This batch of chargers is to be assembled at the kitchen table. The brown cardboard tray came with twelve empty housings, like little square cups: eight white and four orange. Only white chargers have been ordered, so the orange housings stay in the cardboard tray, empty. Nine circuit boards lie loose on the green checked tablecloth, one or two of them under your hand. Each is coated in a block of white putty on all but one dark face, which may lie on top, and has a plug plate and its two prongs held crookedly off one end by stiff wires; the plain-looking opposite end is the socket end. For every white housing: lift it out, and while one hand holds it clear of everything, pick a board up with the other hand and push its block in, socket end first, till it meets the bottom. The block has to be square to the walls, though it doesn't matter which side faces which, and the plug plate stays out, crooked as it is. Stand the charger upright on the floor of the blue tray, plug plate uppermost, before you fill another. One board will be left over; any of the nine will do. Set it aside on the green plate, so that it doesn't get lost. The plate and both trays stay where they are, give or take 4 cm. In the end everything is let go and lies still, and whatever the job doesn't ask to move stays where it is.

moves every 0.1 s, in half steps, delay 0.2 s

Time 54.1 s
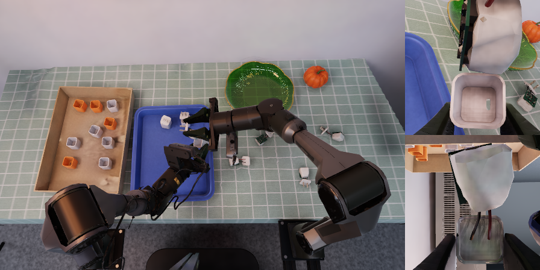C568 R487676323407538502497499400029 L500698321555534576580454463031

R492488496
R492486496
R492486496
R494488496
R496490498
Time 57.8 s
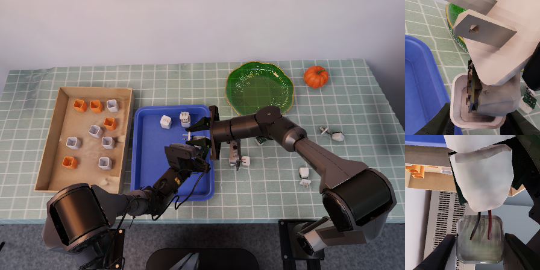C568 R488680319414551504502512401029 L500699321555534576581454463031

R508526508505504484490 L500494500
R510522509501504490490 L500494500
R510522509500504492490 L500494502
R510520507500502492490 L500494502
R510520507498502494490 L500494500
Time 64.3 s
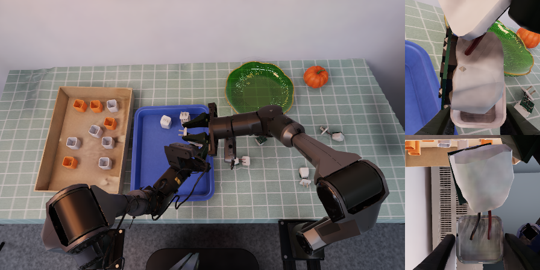C568 R486675321405533500499499400029 L500697322555532577580454462031

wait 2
R502506494
R505512488
R507516486
R507514486
R506510492
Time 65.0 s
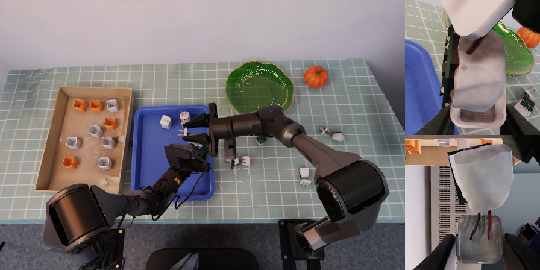C568 R487676321405532500500500400029 L500697322555533577580454462031

R510508497
R512506501
R512508501
R512508501
R514510501
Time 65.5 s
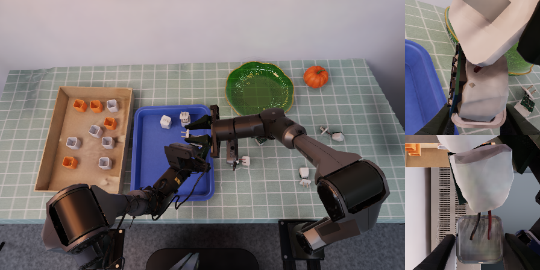C568 R488676321405532501499501400029 L500697322555533577580454462031

R514510499
R512510499
R512508497
R510506499
R510506499
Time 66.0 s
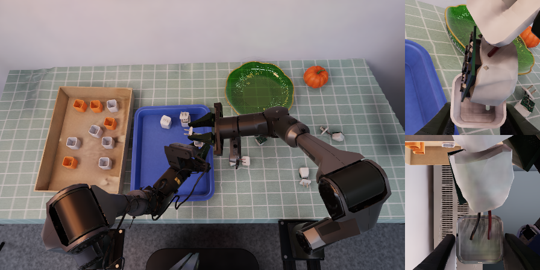C568 R490676322405531501499501400029 L500698322555533577580454462031

R510504499
R508506498500500492490
R504510496503500488490
R500514496505500482490
R496520498509502478490
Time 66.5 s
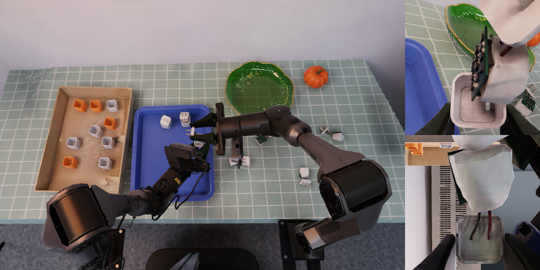C568 R492676322405532500501501400029 L500698321555533577580454463031

R494524498509502474490
R494528498511502475490
R494530500511504473490 L502496500
R496532500512504471490 L502494502
R498534504512504469490 L502492502
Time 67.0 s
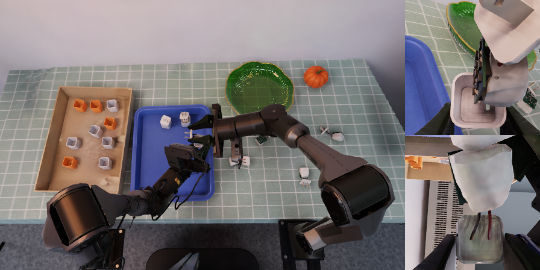C568 R490678321410544501502507400029 L500699321554534577581454463031

R500536504514504469490 L502492502
R504532506509504476490 L502492502
R506526506505506484490 L502490502
R508522506503506490490 L502490502
R508520506502504492490 L502490502
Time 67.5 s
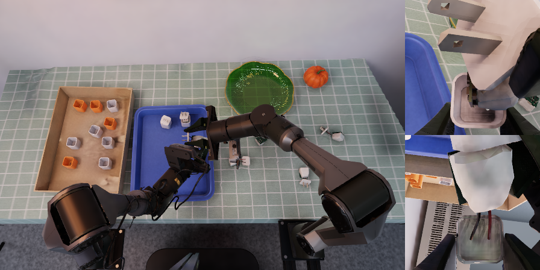C568 R488680320416555503505513401029 L500699321554535576581455463031

R508520504500504492490 L502490504
R508520504500504492490 L502492502
R508518504500504494490 L502492502
R508518504500504494490 L502492502
R508516504500504494490 L502492502
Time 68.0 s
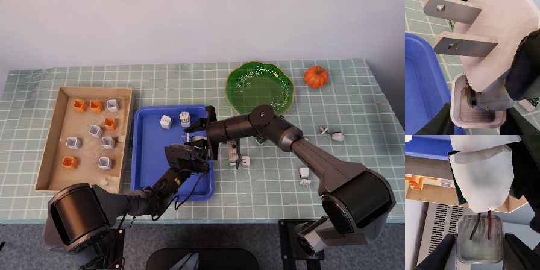C568 R488680320417556504504514401029 L500699321554535576581455463031

R508516504 L502494502
R508516504 L502494502
R508514504 L502494502
R508512504 L502494502
R508512504 L502494502
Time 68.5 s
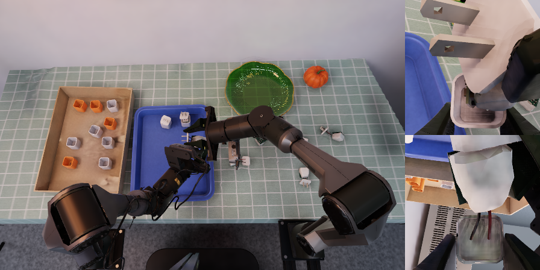C568 R488681320417556505504514401029 L500699321554535576581455463031

R508512504 L502494502
R508512504 L502494502
R508512504 L502494502
R508512504 L502494500
R508512504 L502494500
R508512504 L502496502
R508512504 L500496502
R502504502498502500490 L500496502
R498496500 L502496500
R496488500493502510490 L502496500
R496478500487502519490
R498472500482500531490
R500470498480498541490
R498472496482498541490 L500504498
R494474494482498539490 L500506498
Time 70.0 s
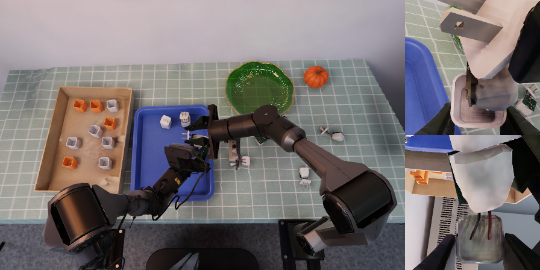C568 R489678321412547504499508400029 L500698322555533577581454463031

R490480491489496527490 L500506498
R491484489493494518490 L500504498
R491486489495494512490 L498504498
R491486489497494510490 L498506498
R491486489497496510490 L500504498
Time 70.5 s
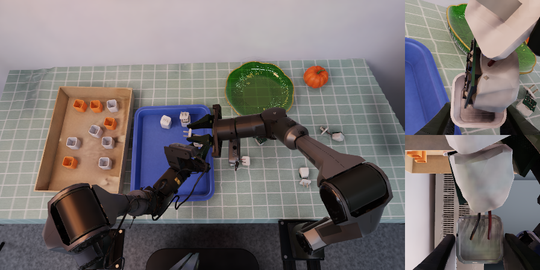C568 R489677322407535503498502400029 L500698322554533577581454463031

R491486489497496510490 L500504498
R489486489496496508490 L500504498
R491486489498496508490
R492486492498496506490 L498504500
R494488496 L498506500
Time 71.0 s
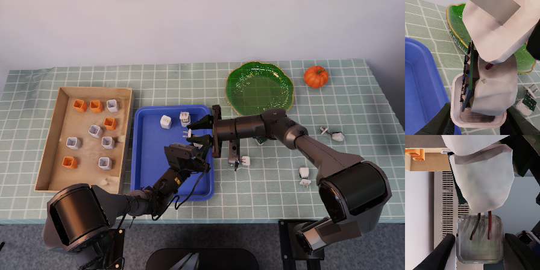C568 R489677321406534501499500400029 L500697322555532577580453462031

R494482498 L496516498496502504490
R496484500 L496516496496502504490
R496486502 L496516496496502504490
R496486502 L496516496496500504490
R498488502 L496514496
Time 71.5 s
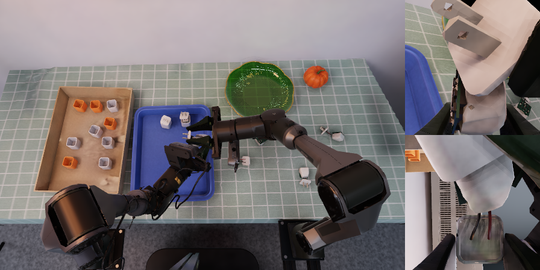C568 R489677320406533500500499400029 L501696322556531577580453461031

R498490502 L496514498
R500492502 L496514498
R500494502 L496512498
R500496500 L496512498
L496510498
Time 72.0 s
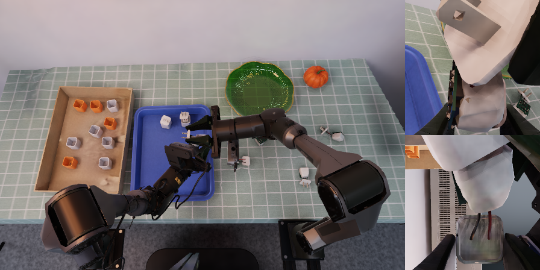C568 R488676320405532500500499400029 L501696322556531577580453461031

L496508498
L498506498
hold
hold
hold
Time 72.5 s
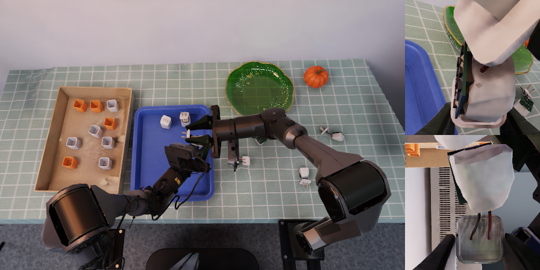C568 R488676320405532500500499400029 L500698321555533577580454462031

hold
R500504498500500502490
R498506496500498504490
R502508498
R506516498
R508520498
R512522503
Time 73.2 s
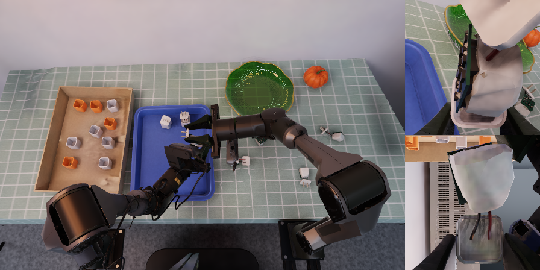C568 R488675320404529499501501400029 L500698322555533577580454462031

R512522505
R512522505
R510520503
R508518500
R506516498
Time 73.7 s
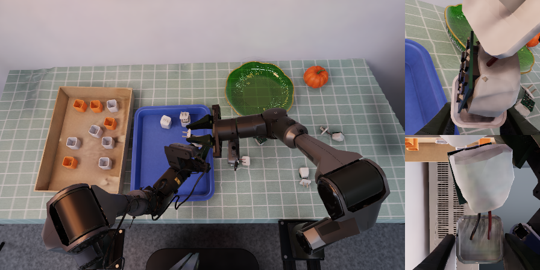C568 R489676321404529500501501400029 L500698322555533577580454462031

R506518498
R506518498
R504514498
R502508498
hold
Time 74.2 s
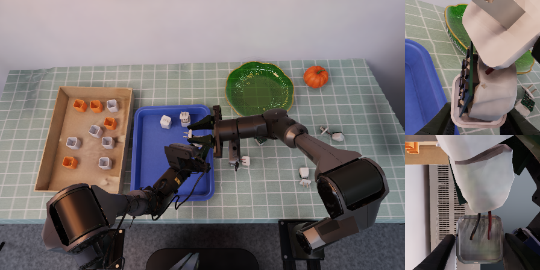C568 R490677321405530499500499400029 L500698322555533577580454462031

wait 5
R502498502504498500490
R506498502508496500490
R506498504508498494490
R504498504509498490490
R500500504511500487490
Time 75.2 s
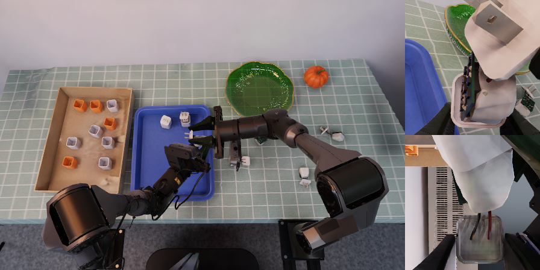C568 R491678320405531498503502400029 L500698321555533577580454462031

R498504506513502481490
R496508506513504477490
R494508508513504477490
R494510508513504477490
R494510508515502477490
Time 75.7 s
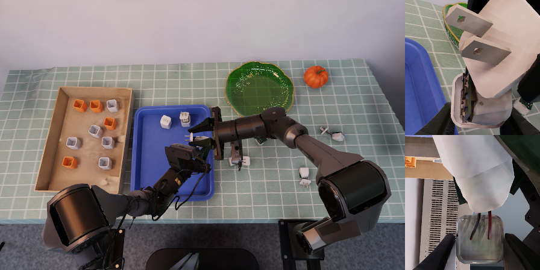C568 R490681319410543499505507400029 L501698321555533577580454462031

R492510508517502475490
R492510508517502475490
R494502508513504483490
R495496510508504492490
R497492510506504498490
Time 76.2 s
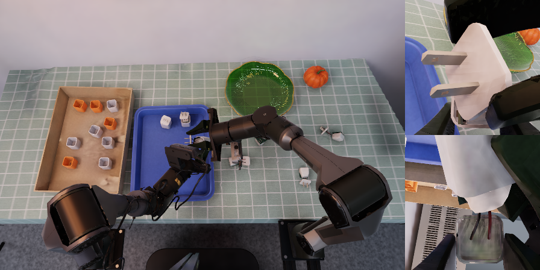C568 R489684319417556501508513401029 L500698321555533576580454462031

R496490508506504500490 L500496502
R496490508506504500490 L500496502
R496490508506504500490
R498490508
R498492506
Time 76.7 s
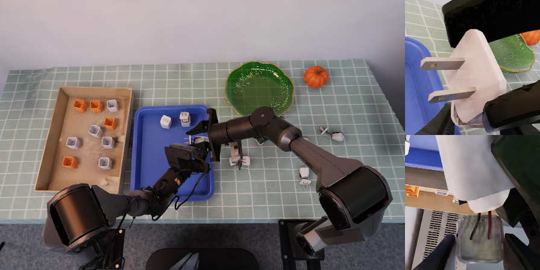C568 R489684320418557503507515401029 L500698321555533577580454462031

R498494504
R500494504
R500494504
R500496504
hold
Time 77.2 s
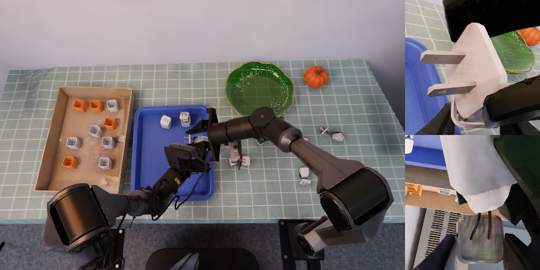C568 R489684320418557504506516401029 L500698321555533577580454462031

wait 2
R506508504502500496490
R512518507504500492490
R516522509502500492490
R520526509502500494490
R518524509
R518522509
R516520509
R514520509
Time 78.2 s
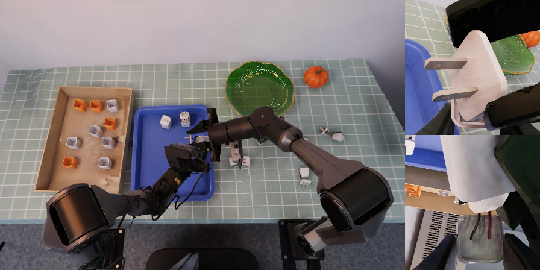C568 R490684320418558504508518402029 L500698322555533577580454462031

R514520509
R514520509
R512518507498502496514
R508512502498502496512
R502506500500500498510
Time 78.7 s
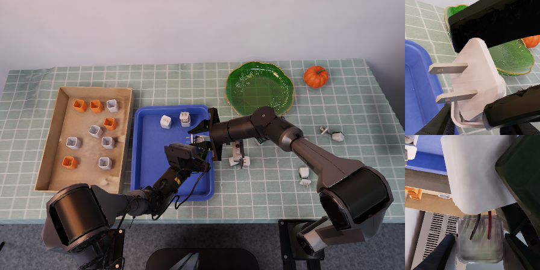C568 R492686322419559505506518402035 L500697322555532577580454462031

R498504492
R497504488
R497504488
R497502490
R496500494
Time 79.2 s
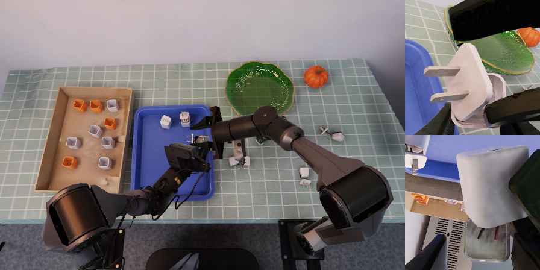C568 R492687322420559507505518402041 L500698322555533577580454462031

R496498494
R496498496
R498498496
hold
hold
hold
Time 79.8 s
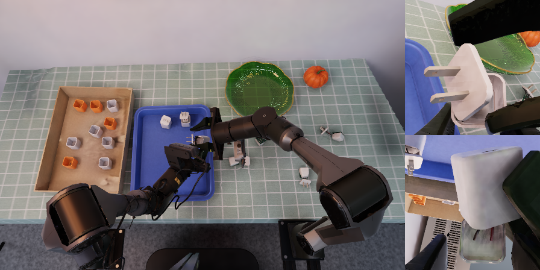C568 R492687322420559506506518402041 L500698322555533577580454462031

hold
R516488499
R532476498
R550474495506498496500 L498492504490502497490
R560478495512496495500 L494484508482504495490
R583498490531488486500 L485490517460504496490
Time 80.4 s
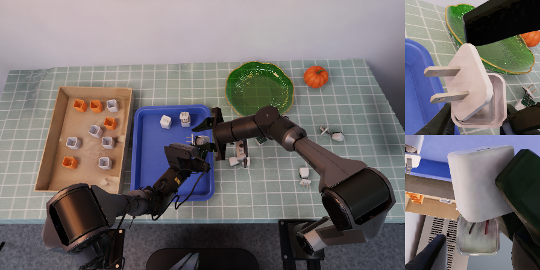C568 R497684321420560505508519402041 L499698322555535576580453464031

R601514485547482476500 L481496525444504499490
R615528480562474469500 L474512533435500519490
R621534480566470463500 L466526534436496539490
R625536484568470460500 L473536519449496547490
R586524496548480470500 L469528520471488549490
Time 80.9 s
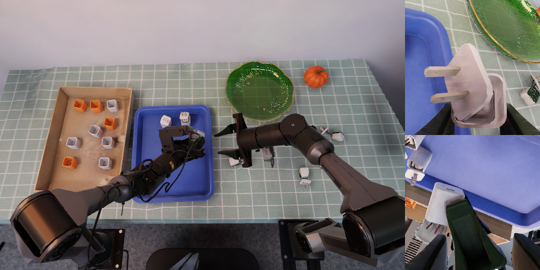C568 R518688315430570513529546416041 L494699327549566556585450484031

R546510504527490483500 L477520521488488535490
R558514501533488480500 L466530536491480554490
R591524493546480466500 L466542542502476570490
R619536484557474453500 L464556538510472581490
R629540481557470445500 L470566528513476563490
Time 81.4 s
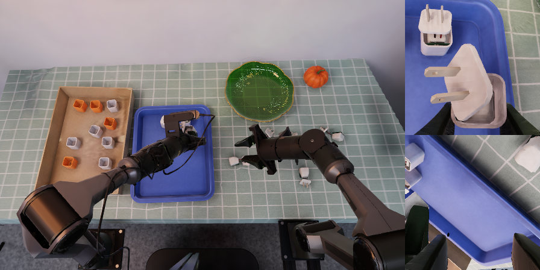C568 R530692312438575521546557432041 L489705331521583551597478497031

R631540479553470443500 L477566523516484545490
R631538477547470438500 L487554515511492523490
R631538475541470436500 L495542510507496510490
R634538467530472433500 L498532508504496506490
R636538461522472433500 L500532504
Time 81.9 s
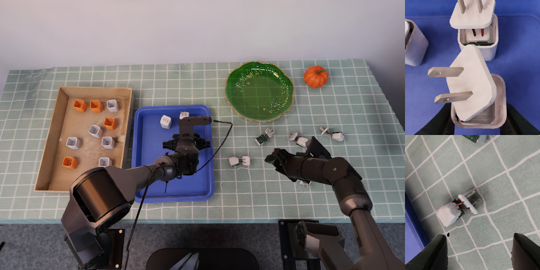C568 R556701306462585537579551465041 L485717334492582557600507505031

R622534456509476440500 L500524502
R607528451501478448500 L502512502
R577516454498486464500 L502504502
R550510457497492476500 L502504502
R526504471499496488500 L502504500
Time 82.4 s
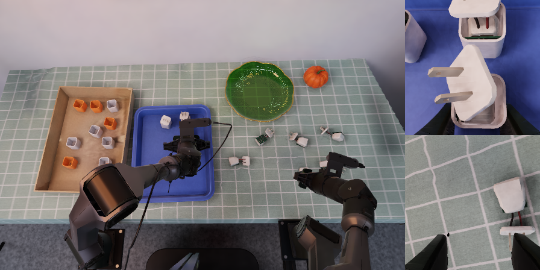C568 R580708296489592538596519481041 L485721335490581557599508507031

R511502487500498494500 L502504500
R506500496 L502502500502502502522
R504500498 L500502502502502500522
R504498500 L500502500500500500517
R504498500
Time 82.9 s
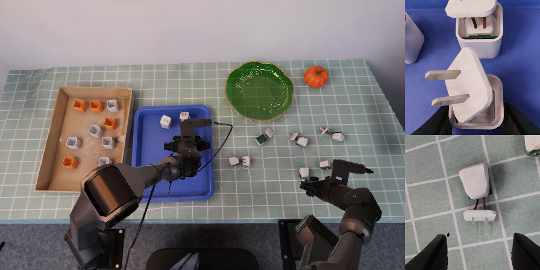C568 R582708293493592538597515483041 L485721335490581558600508506050

L498504498
hold
hold
hold
hold
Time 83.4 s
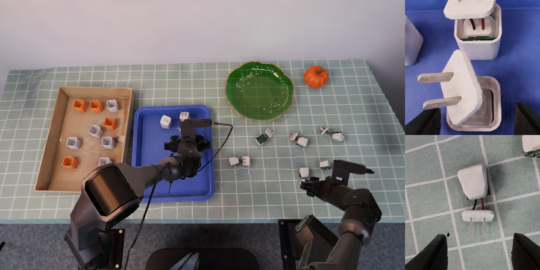C568 R583708293494592539597514483041 L485721335490581558599508506051

hold
hold
L501484488
L503468476
L498446464500502504500
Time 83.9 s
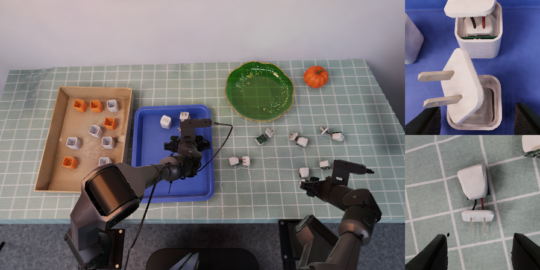C568 R583708293494592539597514483041 L486721334490581557600508506051

L488428457498502506500
L456430462487506513500
L428438468475508517500
L399452477463514516500
L381462486457516514500
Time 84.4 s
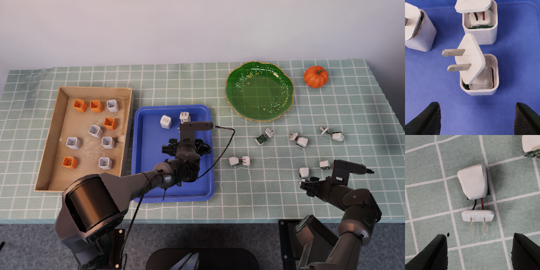C568 R583708293494592539597514483041 L481709327489586550599514499051

L370472493458520504500
L370478495458522496500
L370484499467522484500
L374486501475524477500
L376490506489522471500
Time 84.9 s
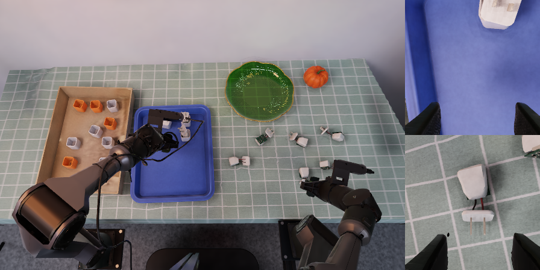C568 R583708293494592539597514483041 L456705326493596527598512484051

L377490510500522470500
L379492516515520473500
L379494522527518475500
L376498526537516482495
L376500528545514490495
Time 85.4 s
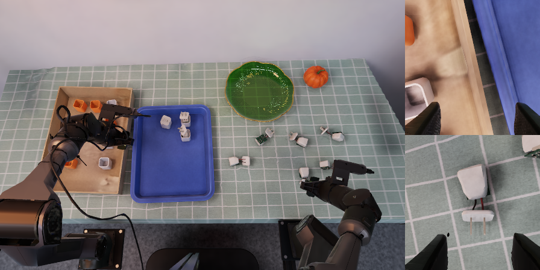C568 R583708293494592539597514483041 L427705328518595525595489471050

L390508526542512500500
L403516523538510506500
L427520516526506507500
L447522511518504507500
L472516507510500505500
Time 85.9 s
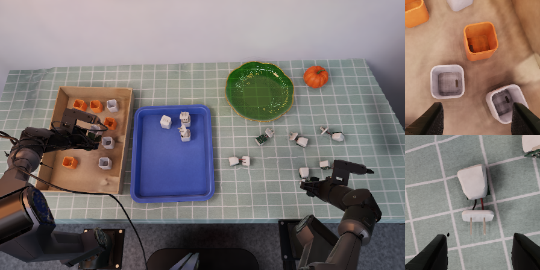C568 R583708293494592539597514483041 L408707332522586547592498461047

L486508501
L494502500
L494502500
L494502498
L494502498
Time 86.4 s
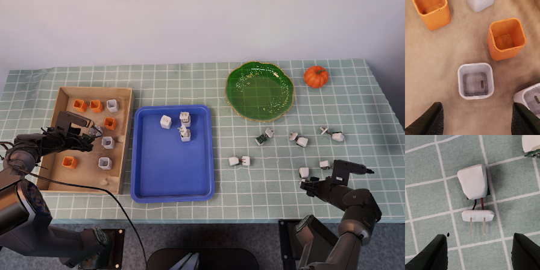C568 R583708293494592539597514483041 L406709333521585549592500460047

L496502500
hold
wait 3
R498518502498502498500 L506518506498492500500
R496534506496504498500 L511534515496484500500
R497552514496504498500 L513550523496484500495
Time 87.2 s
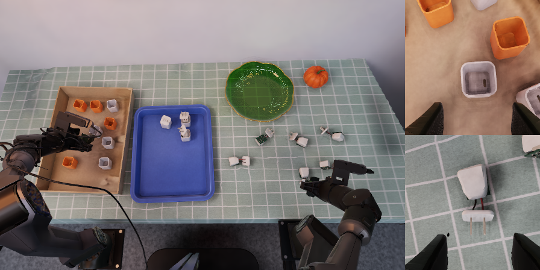C568 R582709293493592538598514483041 L405710333520585549593500464047

R501562522496506498500 L515558527496490500495
R505552522 L513550525
R507538522 L513540521
R505526518 L509522515
R503524514 L508506508
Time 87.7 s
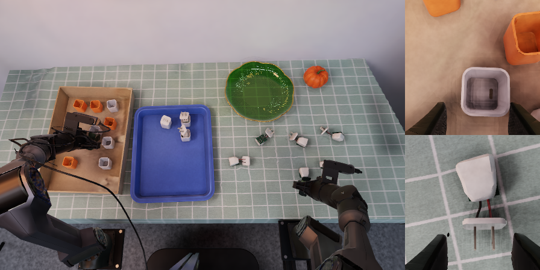C568 R581719295494593535597513481041 L406721337516586548596499471042

R503516510 L504500506
R506508506 L502500504
R504504504 L504500504
R504502502 L504498504
R504502502 L502498504
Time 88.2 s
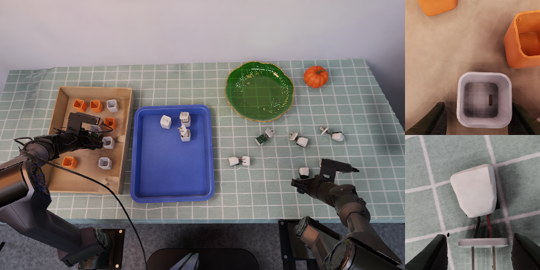C568 R581721297494593536597513481041 L407721338516586548596499470042

R502502502 L502498504
R502502502 L502498502500502502460
L502498502500502502460
L500498502500500500470
L500496502500500500470
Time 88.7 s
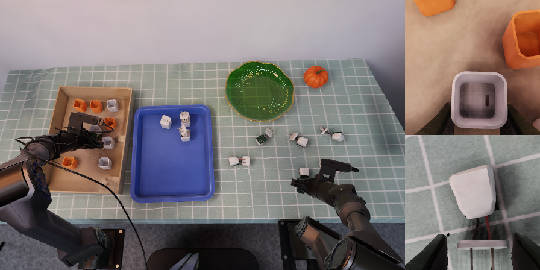C568 R581721297495593536597513481041 L407722338516586548595499470031

L500496502500500500470
hold
hold
hold
hold
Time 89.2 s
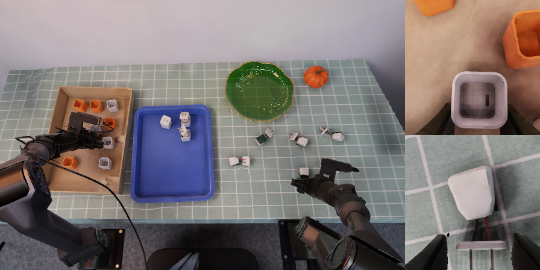C568 R581721297495593536597513481041 L407722338516586548595499470031

R500502498 L500478502
L500458502502500500490
R500502498500500500460 L508420500508502496490
R500502500500498500460 L516390497512502493490
R500502500500498500471 L537378490514506499490
R500500500500498500471 L553378481514508507490
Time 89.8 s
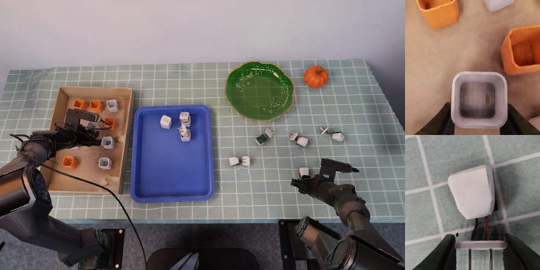C568 R581722297495593536597513480029 L408711339516585551595500469031

R500500498500500500471 L571398474515512517490
L590418469517516523490
R500488500 L602448461523522527490
R500476500 L606466459528522530490
R492462508504500502490 L610482462535528526490
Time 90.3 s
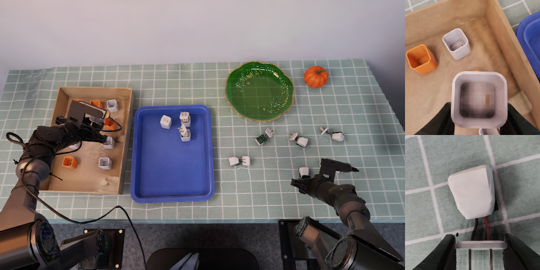C568 R581722297495593536597513481029 L424690334514579559590515459031

R487446519510496503490 L612488466539530520490
R462420538520496509490 L618498464541536514490
R439398549523496517490 L624504464542540508490
R412390545518500531490 L626512465540544502490
R396390539512502543490 L626514465538546498490
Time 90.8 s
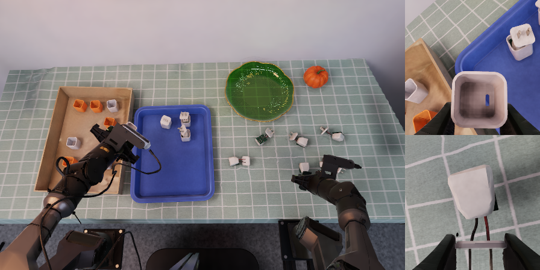C568 R576711302490590543597519482029 L450689326521565573572539443031

R385400524499502552490 L632524463532548492490
R377406518493502558490 L634532461527548489490
R371414509481504561490 L620534464521540487490
R370420503473504563490 L608532466517536487490
R370430495463502562490 L577524474511526489490
